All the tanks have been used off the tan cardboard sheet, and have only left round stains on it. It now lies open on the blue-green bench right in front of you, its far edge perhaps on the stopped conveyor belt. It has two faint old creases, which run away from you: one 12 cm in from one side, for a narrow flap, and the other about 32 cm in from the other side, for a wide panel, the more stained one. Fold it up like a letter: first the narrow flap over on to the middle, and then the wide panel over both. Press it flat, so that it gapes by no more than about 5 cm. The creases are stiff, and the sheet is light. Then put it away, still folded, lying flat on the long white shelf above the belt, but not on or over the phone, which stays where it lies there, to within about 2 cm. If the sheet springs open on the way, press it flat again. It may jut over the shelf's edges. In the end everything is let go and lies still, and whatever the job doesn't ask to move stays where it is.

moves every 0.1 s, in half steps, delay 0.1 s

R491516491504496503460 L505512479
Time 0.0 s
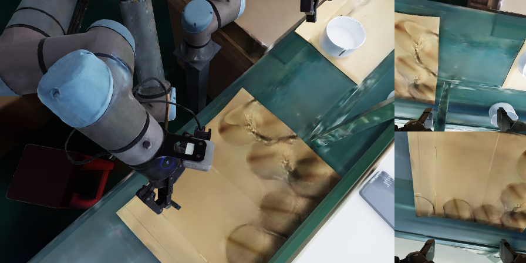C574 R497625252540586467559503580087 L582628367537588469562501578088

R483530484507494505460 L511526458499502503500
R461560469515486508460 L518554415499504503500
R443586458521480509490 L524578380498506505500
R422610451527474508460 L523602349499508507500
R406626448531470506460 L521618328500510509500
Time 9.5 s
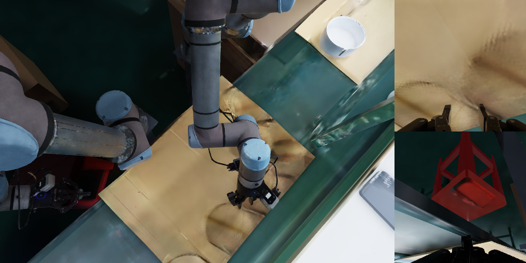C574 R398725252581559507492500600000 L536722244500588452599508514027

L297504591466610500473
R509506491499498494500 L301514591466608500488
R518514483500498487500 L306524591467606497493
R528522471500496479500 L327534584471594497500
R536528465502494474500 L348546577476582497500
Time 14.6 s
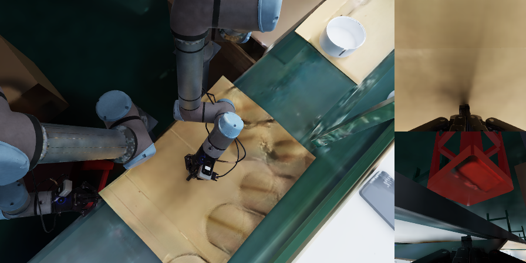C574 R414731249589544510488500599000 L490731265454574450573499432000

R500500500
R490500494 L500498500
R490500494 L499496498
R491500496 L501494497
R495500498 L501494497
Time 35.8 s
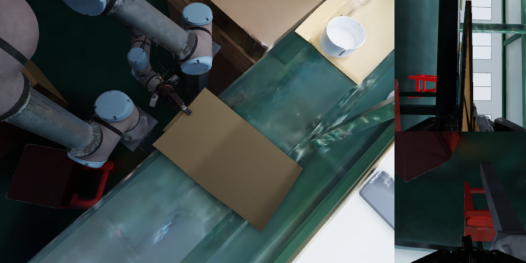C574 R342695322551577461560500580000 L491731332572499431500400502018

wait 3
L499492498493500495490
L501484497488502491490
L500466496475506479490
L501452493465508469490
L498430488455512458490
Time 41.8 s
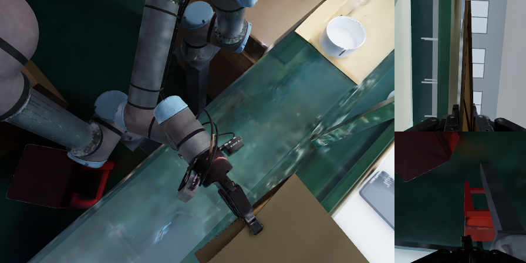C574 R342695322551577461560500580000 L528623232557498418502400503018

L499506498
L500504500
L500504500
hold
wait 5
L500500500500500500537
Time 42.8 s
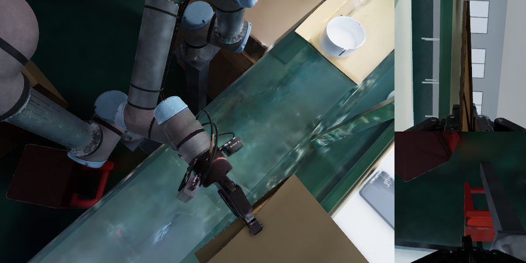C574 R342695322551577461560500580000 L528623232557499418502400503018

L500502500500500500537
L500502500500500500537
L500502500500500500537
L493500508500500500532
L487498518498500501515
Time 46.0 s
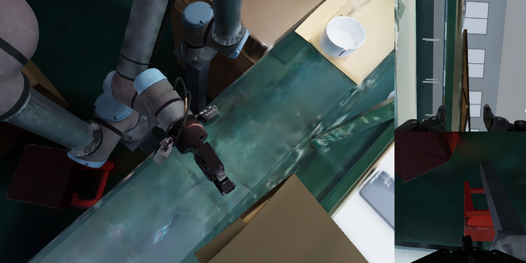C574 R342695322551577461560500580000 L516624250557499418502400503055

done
